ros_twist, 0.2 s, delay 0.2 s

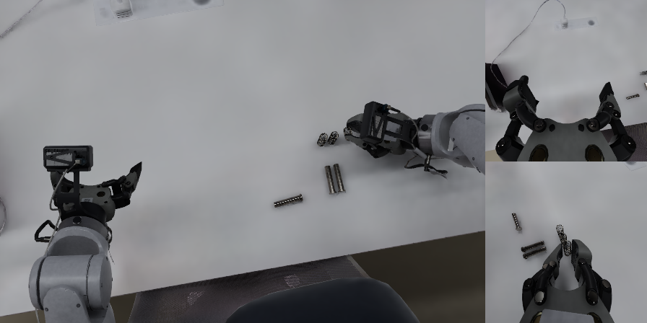R 478 -226 62, 32 78 -54, 93 -37 1, 16. L 456 236 228, 80 -13 -58, -15 -99 2, 121. Camera 185 42 1272, 22 -4 -97, -18 -98 0

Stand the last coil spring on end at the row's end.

right_twist: {linear: {x: 0.001, y: 0.013, z: -0.028}, angular: {x: 0.32, y: -0.10, z: -0.10}}
right_gripper: {position: 0.000}
left_twist: {linear: {x: 0.000, y: 0.000, z: 0.000}, angular: {x: 0.00, y: 0.00, z: 0.00}}
left_gripper: {position: 0.121}
